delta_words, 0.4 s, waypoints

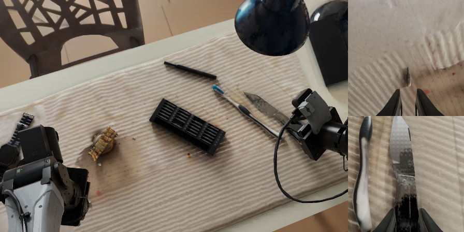R 267 807 252, -48 75 46, 69 1 72, 24. L -194 775 82, 1 100 0, 9 0 100, 16. Camera 824, 0 95 32, 100 0 0

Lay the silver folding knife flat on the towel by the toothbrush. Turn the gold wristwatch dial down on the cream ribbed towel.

R left 1 up 39 tipaway 1 tipleft 1 close 11 L close 1
